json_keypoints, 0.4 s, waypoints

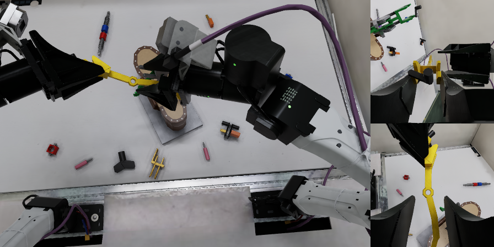R 219 32 363, 30 95 -11, 95 -30 10, 44. L 237 124 365, 52 -82 -23, -18 -37 91, 35. Camera -30 -28 804, 33 -1 -94, -7 -100 -1
{"right": {"points": [182.6, -82.0, 375.3, 188.6, 41.1, 359.4, 249.7, 22.1, 365.6]}, "left": {"points": [175.1, 222.4, 393.2, 232.3, 113.5, 390.3, 241.9, 133.5, 340.4]}}

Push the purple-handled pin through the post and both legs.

{"right": {"points": [117.2, -135.2, 313.0, 160.2, -22.3, 283.4, 211.5, -62.1, 277.7]}, "left": {"points": [175.4, 222.4, 392.0, 235.6, 119.9, 373.4, 239.2, 127.2, 355.1]}}
